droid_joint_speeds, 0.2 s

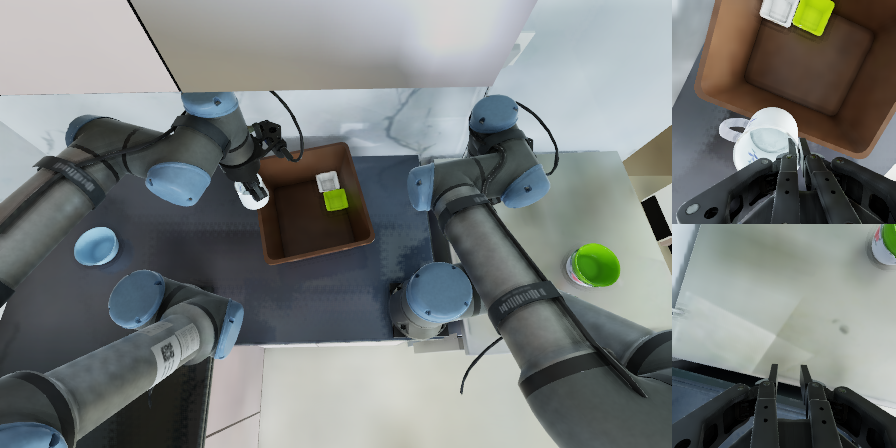R joints -80 -58 -142 -74 75 84, 255 -464 136, -3 -27 -96, -96 -25 10, 25. L joints -109 -64 -128 -77 91 36, 239 86 209, 1 0 -100, -82 -57 -1, 6. Camera -143 -106 890, 40 1 -91, -2 -100 -2

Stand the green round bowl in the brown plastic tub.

[-1.06, -0.55, 0.18, 0.39, 0.02, -1.11, 0.72, -0.69, -0.67, 0.31, 0.34, -0.01, 0.35, 1.00]
